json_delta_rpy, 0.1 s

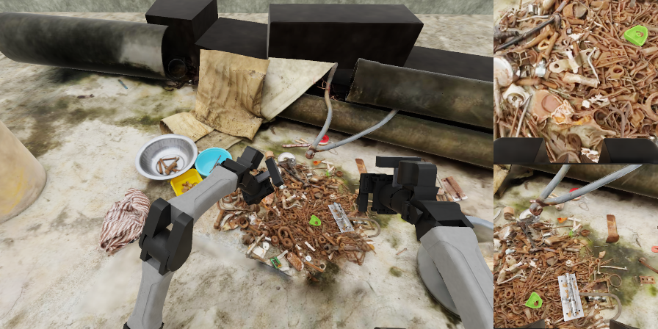R 338 -304 231, 74 1 -67, 1 -100 0, 74. L 426 22 84, 22 -49 -84, -95 -29 -8, 15. Camera -51 34 848, 64 3 -76, 3 -100 -1

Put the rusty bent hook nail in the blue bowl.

{"left": {"position": {"x": -9.0, "y": -7.9, "z": -3.8}, "rotation": {"roll": 0.9, "pitch": 0.7, "yaw": -2.2}}}
